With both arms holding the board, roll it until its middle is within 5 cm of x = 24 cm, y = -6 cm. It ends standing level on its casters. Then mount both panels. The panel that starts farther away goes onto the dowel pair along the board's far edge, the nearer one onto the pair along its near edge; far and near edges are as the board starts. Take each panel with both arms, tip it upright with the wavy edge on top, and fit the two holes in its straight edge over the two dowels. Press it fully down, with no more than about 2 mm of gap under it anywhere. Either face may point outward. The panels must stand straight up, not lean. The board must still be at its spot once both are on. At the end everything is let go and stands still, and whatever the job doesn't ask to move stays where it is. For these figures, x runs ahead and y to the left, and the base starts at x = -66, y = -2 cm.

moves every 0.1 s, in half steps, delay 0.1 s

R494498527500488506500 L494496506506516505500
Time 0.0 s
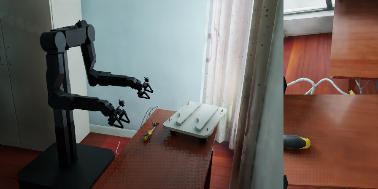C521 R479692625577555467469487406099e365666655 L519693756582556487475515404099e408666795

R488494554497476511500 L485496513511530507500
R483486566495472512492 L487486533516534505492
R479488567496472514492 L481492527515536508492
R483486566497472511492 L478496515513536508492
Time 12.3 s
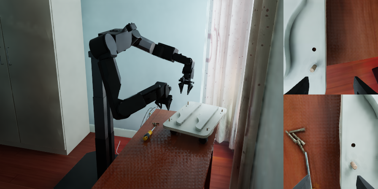C521 R539684668517594530587500451049e478654596 L578683735484594469413502550049e539606792

B521495500
B521495499
B520495500
B520495500
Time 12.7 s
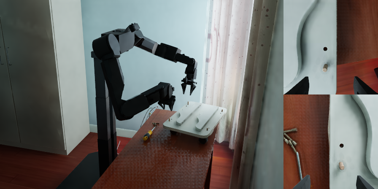C521 R543684665517594530587500451049e482654594 L583683733484594469413502550049e544606790

B520495500
B515496500
B510497499
B506498500
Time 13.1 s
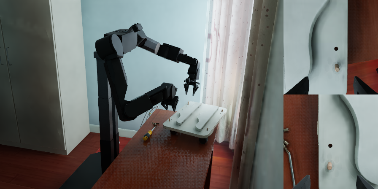C521 R548684663517594530587500451049e486654592 L587683730484594469413502550049e548606788

hold
hold
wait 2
R496524499501498502500 L489526504500496500500
R492544501503496501500 L480546509500494500500
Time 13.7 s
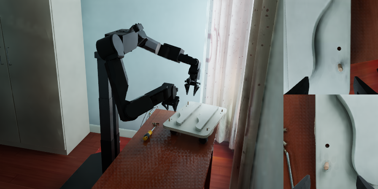C521 R549684663518594531587500451049e487654591 L589683730485594469413503549049e549606787

R489546493 L470548512
R483550493497498505500e504488480 L478542509503498501500
R484548501e507486483 L488538508
R487544494493496504500 L484538509503498503500e503502497
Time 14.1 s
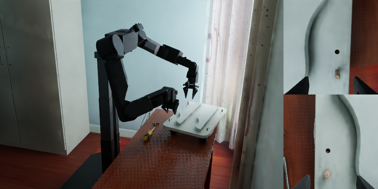C521 R547691663517593533588501453049e487654589 L586690730487594468412504547049e547609788

R503524495 L484532509e505498496
R506518498 L492524509
R506516498 L506516505
R504518499e510492493 L503518503
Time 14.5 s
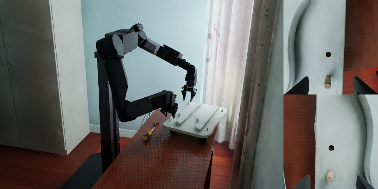C521 R547696662516593532588501453049e487653588 L584696732485594469412502547049e548609787

R500518500e512490492 L499522498
R499520496 L497522497
R501520491 L495522497
R501516496 L496518501
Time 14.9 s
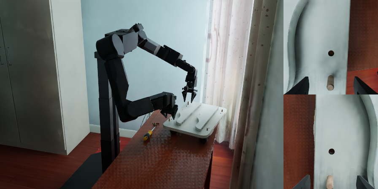C521 R547699663516593532588501453049e488652588 L585698732486594469411502546049e548610786

R501510496 L496514499
R499504498 L496510499
L496508499
L496508499
L496508499
L496508499
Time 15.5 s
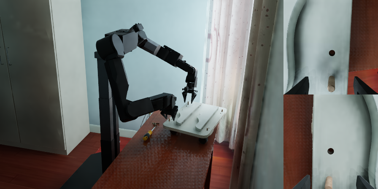C521 R547700663516594532588501453049e488652588 L585699732486594469411502546049e548610786

L496506499
L496504501
hold
hold
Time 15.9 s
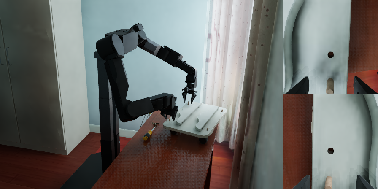C521 R547700663516594531588501453049e488652588 L585700732486594469411502546049e548611785

hold
R500500500500500500460 L500500500500500500460
R500500500500500500460 L500500500500500500460
R500500500500500500465 L500500500500500500466
R502500499500500500486 L500500500500500500487
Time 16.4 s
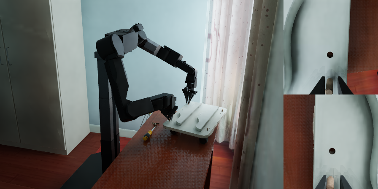C521 R547700663516594531589501454011e488652588 L585700732486594469411502546011e548611785

R501500497500502500493 L498500501500500500493
R504500499500502500493 L498500501500500500493
R502500499500500500493 L498500501500500500493
R491496486 L486496488500498500493
R483492472500498500493 L472492477
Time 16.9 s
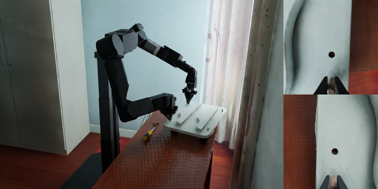C521 R547700663516594531589501454008e488652587 L585700731486594469411502545008e548611785

R469494449500494500493 L452494461496498501493
R460498439500492500493 L444494449496496499493
R455498439500494500493 L441496445497496499493
R500500500500500500493 L500500500500500500493 B500500500
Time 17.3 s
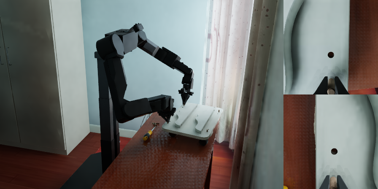C521 R542700654515594531590500457008e485649580 L576700725486594469409500541007e545614787

R500500500 L500500500500500500493
R501500516 L522498510509488495493
R492498502
R493498504
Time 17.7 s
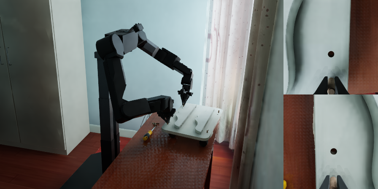C521 R542700652515594530590500456008e483648578 L576700723486594470409500541008e545616786

R493498504
R485496492502496499493 L489496491
R475494481 L477494480
R465496463500496500493 L461496464500498500493
R457496457502494499493 L453496458499496498493
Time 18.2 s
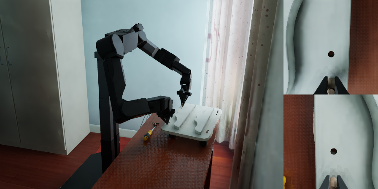C521 R541700649515594531591499458008e482647576 L573700721487595470408500539008e543617787

R455496451 L452496454
R453496450501496502493 L451494452497498499493
R455496451501496502493 L453494450
R457496449500496500493 L451494451498498501493
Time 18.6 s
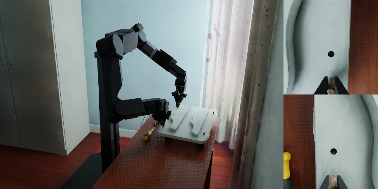C521 R533700640514594532592500461008e475642568 L563700713488595470407500536007e540620787

R455498449500496500493 L453494450498498501493
R458498453500496500493 L456494455497498499493
R469498470 L471494469
R474498477498496501493 L475494474498500501493
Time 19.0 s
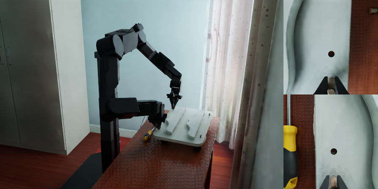C521 R527700631513593533593500464008e468636562 L554700705489595469406500533008e538625786

R476498476 L480494475
R474498472 L477494474497498499493
R476498476 L480494477
R483498485 L487494485
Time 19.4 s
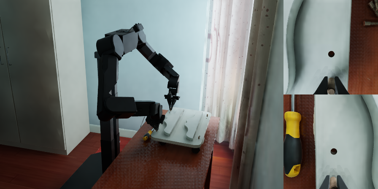C521 R523700627512593533594500465008e465634559 L550700701490594469405500531008e537627785

R486498488500498500493 L491496486
R485500486 L491496484
R484500484 L488498483500500500493
R484502484 L489498485
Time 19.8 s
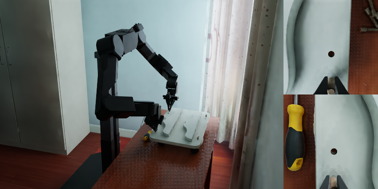C521 R522700625512593534594500466008e464632558 L548700699490594469405500531008e536629784

R485502486498498501493 L487500485
R486502490 L490500488e492512496
R487502493 L493500492
R491502497 L496500493
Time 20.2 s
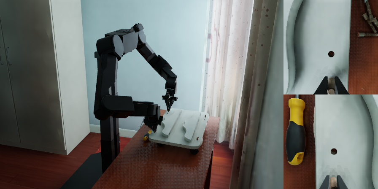C521 R521700623512593534594500467008e463631557 L546700698490594469405500531008e536630783

R491502499 L500498494
R491502499 L498498494
R491502499 L498498494
R491502499 L501498496
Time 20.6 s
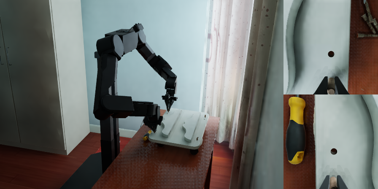C521 R520700623512593533594500467008e462631556 L546700697490594469405500531007e535631783

R494502500
R496502501
R496502501
hold
R496502501
hold
R498502501500500500528 L500500500500498500528
R498502501500500500528 L500500500500498500528
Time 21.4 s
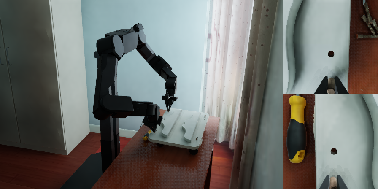C521 R520700622512594533594500467010e462630556 L546700697490594469405500531010e535631783

R499500503503500501522 L498500501500500500522
R504496505 L501500502500500500505
R507498502
R507496502
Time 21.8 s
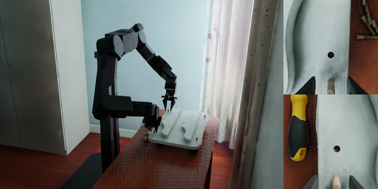C521 R519701622511594533595500467034e461630556 L546700697490594469405500531034e535631783

R507496502
R513464500 L508468498
R522432497 L515434495
R555434487498496494509 L542432474495500497508
R578452482499496492509 L573450471496498493508
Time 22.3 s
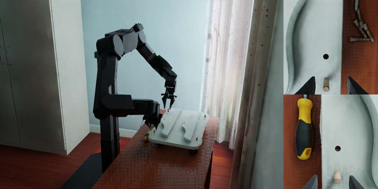C521 R520695622508594534595503468036e463629555 L545694695487594469405497531036e537630782

R566478483498500494506 L560476479499496496505
R566492483499502498510 L559490473499496498509
R571494486500500500509 L563492467498498501509
R581494478497500497505 L571492465499496498505
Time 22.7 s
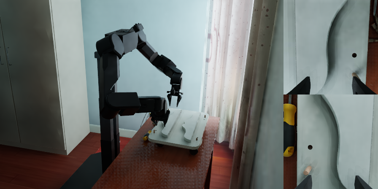C521 R531690619510594534595501470048e470627555 L556689691489594468405500531048e542628778

R578494482499500498509 L569494468499496498509
R577496480500500500509 L568496468498496501509
R578496482500500500506 L568494468500496500505
R577496484500500500510 L568494468500496500509
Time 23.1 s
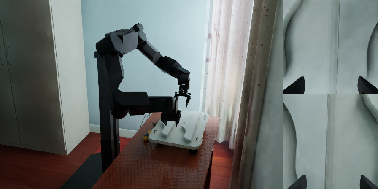C521 R546688616510594534596500471058e481626557 L569688684491594467404502530058e549628770

R574498483500500500509 L564496469500496500508
R572498481498502501505 L561498472501496502505
R548498487 L539500484
R536500489500500500509 L534500487501498502509
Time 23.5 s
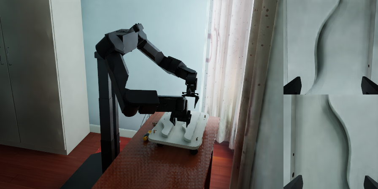C521 R558687613510593534596500471066e491625560 L580686678492594467404502528066e555627763

R533500492500498500509 L529500487500500500508
R543496489497500499505 L533496483500498500505
R538494494 L527496487
R527498493 L522500491
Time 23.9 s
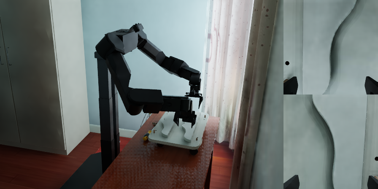C521 R564687612510593535596500472074e495624562 L585686676492594466404502528074e558626758

R521500493 L520500491
R522498495 L518498492
R524494497 L518498492
R524494497 L519498494
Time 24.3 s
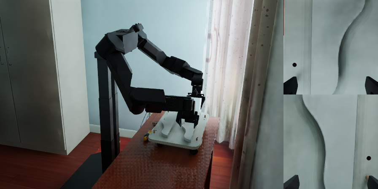C521 R567687611510593535596501472074e498623563 L588686674491594466404501528074e559626756

R520496496 L515498493
R514498498 L511498496
R508498499 L508498498e499504496
R509498501 L504500501e497506497
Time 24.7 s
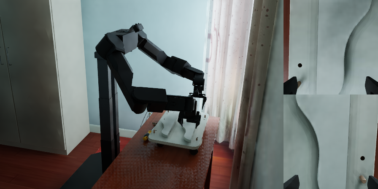C521 R569687610510593535596501472074e500622564 L589686674491594466404501528074e560625754

R509496501 L505498494
R509496501
R506496500
hold
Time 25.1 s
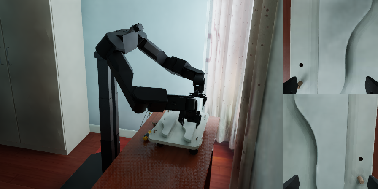C521 R570687610510593535596500472074e501622564 L590686673491594466404501528074e560625754

hold
hold
hold
R498508501 L486508475499500498510
R496516501 L472516450499500498510
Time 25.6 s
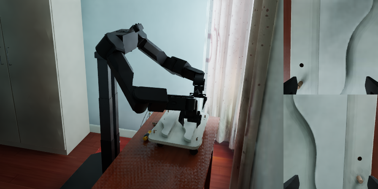C521 R570687610510593534596500472074e501622564 L590686673492594467404502527077e560626753

R494520502501502502500 L458516440499504503506
R491526505 L457514436498508501511
R487530504501504504500 L462514439499506498510
R483532505 L457518444500506500506
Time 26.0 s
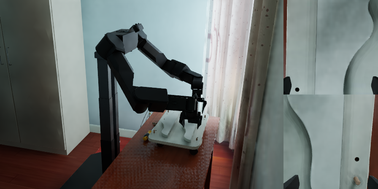C521 R571688610512593534596498472074e501623565 L585689662493594466404502527091e559630746

R481538506 L459522450501506502507
R485538505 L471524463500504500506
R485536507 L478524471
R485532505 L483524485
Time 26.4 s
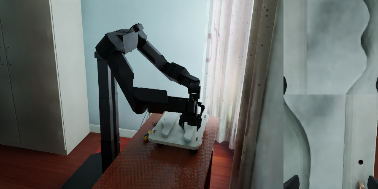C521 R571693610512593534596499471074e501624566 L579693653492593465404503529099e558634739

R485532505 L489524491
R486534502 L492524494
R485534505 L492522496
R485532505 L493522498
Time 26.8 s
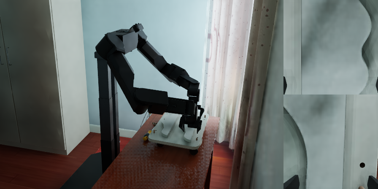C521 R571696610512593534596499471074e502625567 L578696650492593465404503529099e557635736

R485532505 L493520498
R485532505 L493520498
R483532505 L492520496
R482526504 L493516498
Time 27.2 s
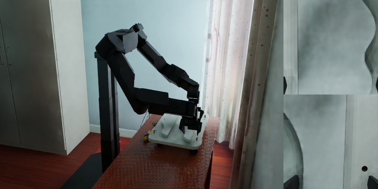C521 R572699610512593534596499471074e503626568 L578699649492593465404503529099e557636735

R482520504 L494510502
R484516503 L495506504
R485516505 L495506504
R485516505 L495504504
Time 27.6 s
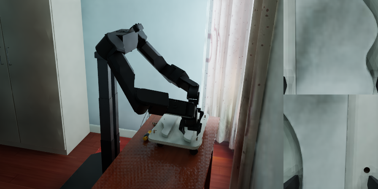C521 R572700610511593534596499471074e503626568 L578700649492594466404502529099e557636734

R483516505 L497504503
R487512504
R494504502
hold
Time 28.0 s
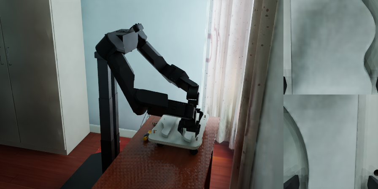C521 R570702611510593534596501470074e502627569 L577701649491594466405502530099e557636734

hold
R500500500499502498460 L501498502500500500460
R500500500499502498460 L501500502500500500460
R496500501500500500460 L500498500500500500460
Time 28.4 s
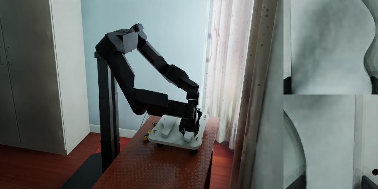C521 R570702611511593534595500470053e502627569 L577701649492594466405502530083e557636734

R500498500500500500460 L500498500500502500460
R500498500500500500460 L500498500500502500460
R499498498500500500460 L500498500500500500460
R498476501 L498476501
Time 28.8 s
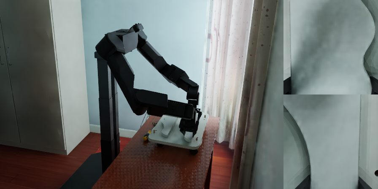C521 R570702611510593534595501470046e502627568 L577701649492594466404502529081e557636734

R499454503 L498454501501502502490
R492440507504498505490 L492434502500502506490
R490430509505500509490 L487426506501502510490
R484426516506500513490 L481422512500502515490
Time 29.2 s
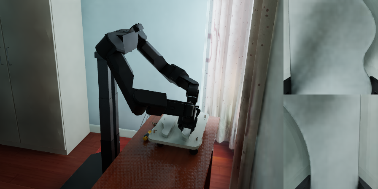C521 R565696613504594535595508469046e501626567 L573695651485594471405494530081e558635736

R478422517508500518490 L476416516502502520490
R496444508504498507490 L490444507499502511490
R513472496 L505474496e513480508
R511484496 L505488494e509486503
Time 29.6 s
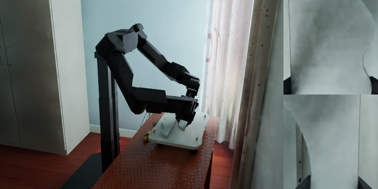C521 R561687616494591540593520469046e500623564 L569684654474593473406482530081e559633739

R511484496 L507484496
R512484498 L505484496
R512484498 L505484496
R510486499 L503488497
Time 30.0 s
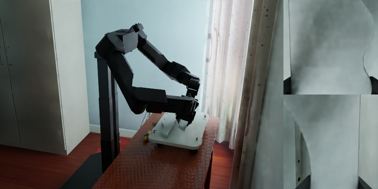C521 R561686616494592540593519469046e500623564 L569684654474593473406483530081e560632739

R506492498 L499492498
R504494499 L497496499
R502496499 L497498497
R502496499
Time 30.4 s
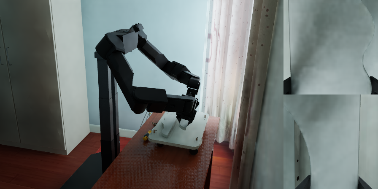C521 R562685616495592540593518469046e500622564 L570683654475593473406484530081e560631739

hold
hold
R502498499500500500523
R502498499500500500523
R503500501500502500521
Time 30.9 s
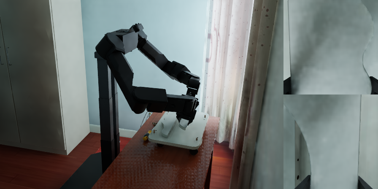C521 R562684616495592539594518471055e501622564 L570682653475593472406484531081e560631739

R499508498501504502505 L503502501
R493510498 L503504501
R493512498
R494510500
R495510497494502487500 L503502503
R495510497489502472500
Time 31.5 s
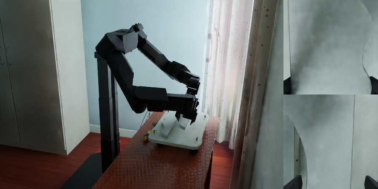C521 R563684615498593537594514470067e500622563 L569682653475593472406484531081e560631739

R487498504494498466508
R491490505492498463508
R494490506492498463508
R488492510492496463505
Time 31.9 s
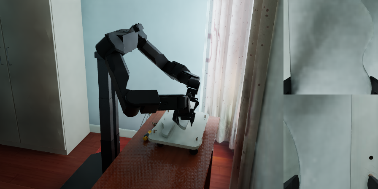C521 R563686614521593529594488468075e490627561 L570682653475593472406484531081e560631739

R490494507490498463500
R488492508491498465500
R488494508491498465500
R489494506491498465500
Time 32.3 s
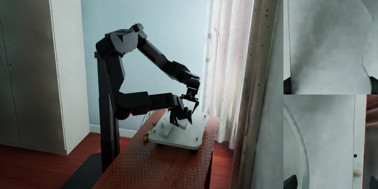C521 R564686613546586521587460471078e480631560 L570682653475593472406484531081e560631739

R487496506492498467500
R489496506489498466500
R487500506489498466500
R485502507492498467500
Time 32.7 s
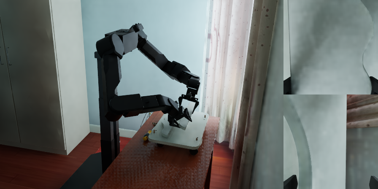C521 R565684612569571513572435475078e471634560 L570682653475593472406484531081e560631739

R482508508490498469500
R483510507488498470500
R483510507490498469495
R487512504490500469495e463528522
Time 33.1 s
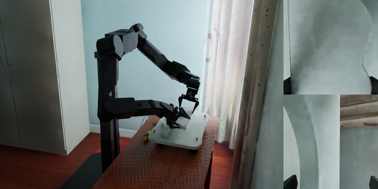C521 R565682613586550508551416482077e464638562 L570682653475593472406484531081e560631739

R486520502489502472488e467532527
R490524501491502471491
R496516501490502469486
R494522495488504470491
